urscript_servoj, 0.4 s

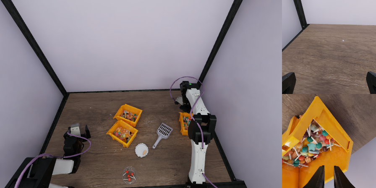R joints -5 134 128 -83 20 -49, 448 -402 109, -2 -34 -94, 69 -69 23, 11. L joints -4 89 13 62 -16 -2, 361 331 97, 95 21 -23, 20 -98 -5, 87. Camera -55 -30 873, 66 -5 -75, -5 -100 1
servoj([-0.0903, 2.3312, 2.2325, -1.4498, 0.3459, -0.8532]) # right
rq_move(223) # right
servoj([-0.0719, 1.5496, 0.2203, 1.0866, -0.2718, -0.0316]) # left
rq_move(1) # left

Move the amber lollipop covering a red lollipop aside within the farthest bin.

servoj([-0.1420, 2.3135, 2.0228, -1.2545, 0.3628, -0.9161]) # right
rq_move(224) # right
rq_move(0) # left
